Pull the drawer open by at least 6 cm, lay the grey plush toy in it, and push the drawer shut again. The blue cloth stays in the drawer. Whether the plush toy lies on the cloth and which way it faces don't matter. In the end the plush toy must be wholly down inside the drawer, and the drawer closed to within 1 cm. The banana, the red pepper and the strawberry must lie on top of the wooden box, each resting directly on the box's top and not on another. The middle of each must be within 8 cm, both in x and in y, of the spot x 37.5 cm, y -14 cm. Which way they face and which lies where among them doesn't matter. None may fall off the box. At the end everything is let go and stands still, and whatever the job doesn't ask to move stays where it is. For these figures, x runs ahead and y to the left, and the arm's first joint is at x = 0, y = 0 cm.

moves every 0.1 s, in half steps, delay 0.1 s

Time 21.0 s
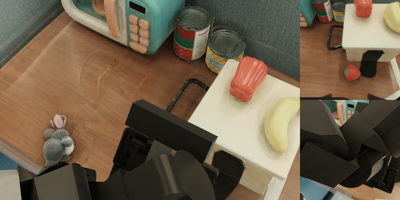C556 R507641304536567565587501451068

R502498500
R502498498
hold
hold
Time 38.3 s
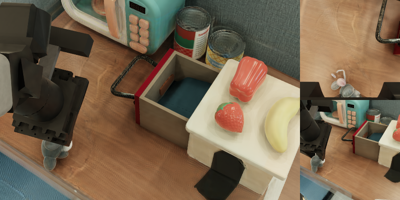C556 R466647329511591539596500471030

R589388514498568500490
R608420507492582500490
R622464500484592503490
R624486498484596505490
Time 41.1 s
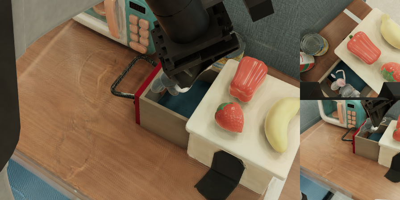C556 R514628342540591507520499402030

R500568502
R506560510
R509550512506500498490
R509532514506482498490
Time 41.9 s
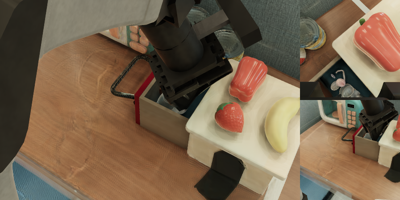C556 R514641341538592511534497406030

R503498512506468500490
R500498508508482500490
R500498506508488500490
R500498506508492500490
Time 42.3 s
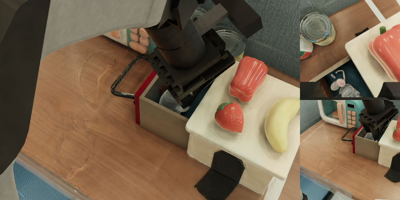C556 R514641342536592516547497412030

R500498506506494500490
R502498506506496500490
R502498504
R502498504
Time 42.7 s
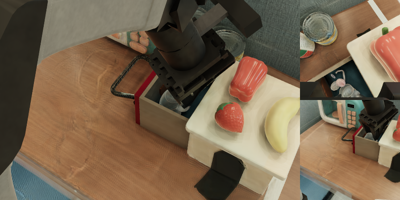C556 R514641342536592519550498413030

R500498504
hold
R500498502500502500514
R500498500500502500514
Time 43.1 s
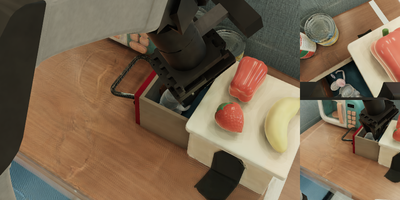C556 R515641343535591520550500413030

R500498500500502500513
hold
R496470498
R494440500
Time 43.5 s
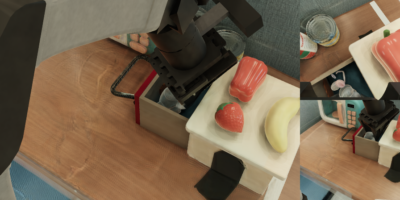C556 R515641343535591521550500414041

R459416524498492494511
R428398550501484488511
R389428570503466478505
R372464575501454472500
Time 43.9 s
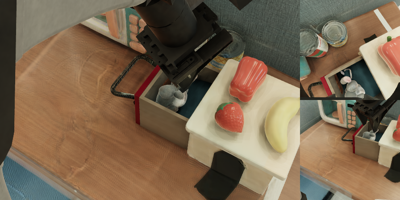C556 R509631349537590525555500417053

R383516564502450466500
R403552559504450462500
R446578543508460466460
R480582539513468471460
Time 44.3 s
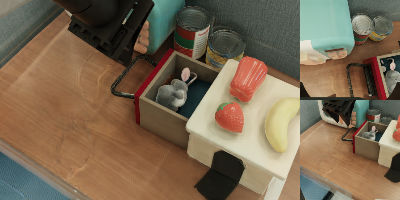C556 R487635358538585536577492437045

R506562538515482479462
R518546533513492483484
R521520527511496487500
R527506515507498490500
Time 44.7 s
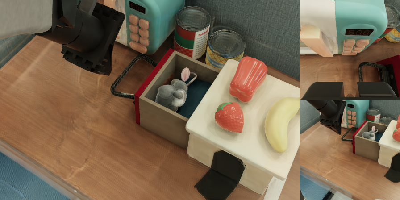C556 R485647360540581543583489445000

R522502507504498492500
R518502501500500494500
R512502497
R508502498
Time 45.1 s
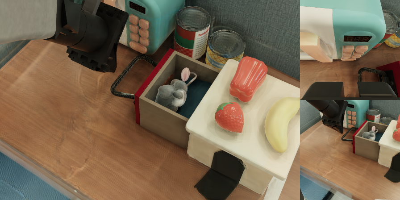C556 R487647362541578547583489445000

R508504498
R508504498
R506504498
R506504498
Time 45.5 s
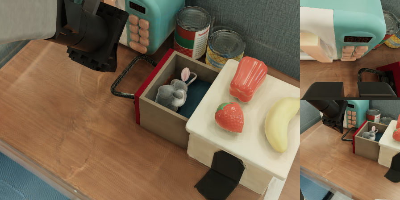C556 R487647362542578547583488446000

R504504498
R502504498
hold
hold
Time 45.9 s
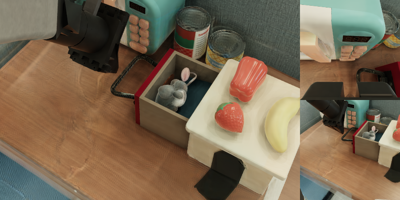C556 R487647362543578546583487445000

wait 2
R516500491
R533500480
R556502465
R566500455
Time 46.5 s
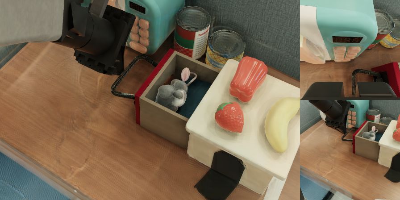C556 R491648360544578545582486444000

R577494446
R583490444
R575490448502494498500
R566492455502492498500
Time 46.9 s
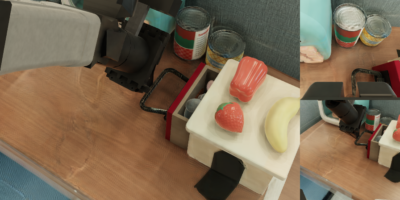C556 R504649352544579544581488442000

R546492466500490498500
R535492472500490498500
R517490483502490500500
R511490487502494498500
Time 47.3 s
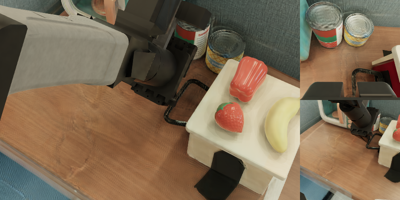C556 R512649347542579545582488444000

R511490487
R513490487
R513490487
R513490487
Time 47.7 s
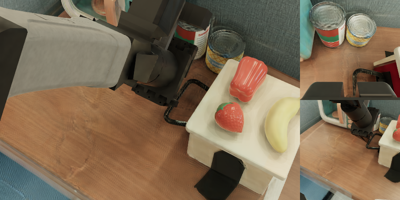C556 R512649347540579547583490446000

R492490500
R471492513498502494500
R471496513496502496500
R476496509
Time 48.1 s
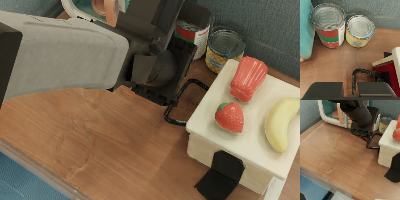C556 R512649347542578546583487446000

R478498509
R478498509
R477498511502500506500
R477498511502500506500
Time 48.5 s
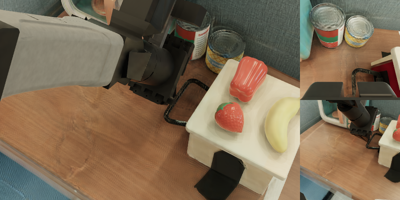C556 R512648347545578544582485445000

R479498511502498506500
R485496511
R492494508
R496494508
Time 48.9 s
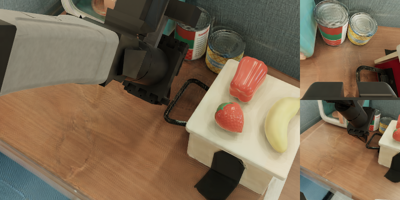C556 R509649347543579544582486444000

R499494510
R499494510
R501494510
R500496508
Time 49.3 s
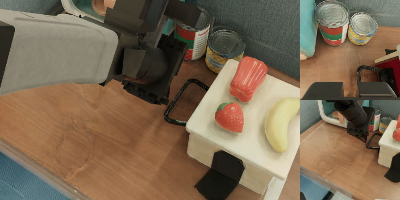C556 R509649347543579544582486444000

R500498504
hold
R488474503502500502500
R476448505504498504500
